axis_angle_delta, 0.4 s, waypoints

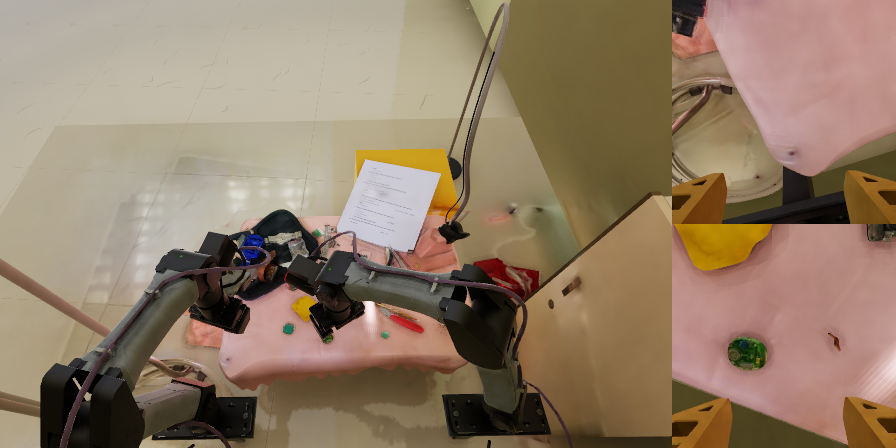R 185 26 65, 1 2 -100, 53 -85 -1, 51. L 178 270 101, 0 1 -100, -33 -95 0, 55. Camera -114 20 894, 57 1 -82, -1 -100 -1

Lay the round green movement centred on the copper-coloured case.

right position: -1.5 1.9 -1.3; rotation: -0.34 0.25 0.91 4.3; gripper: 5.0
left position: 0.0 0.0 0.0; rotation: -0.05 -0.03 -1.00 0.1; gripper: 5.5
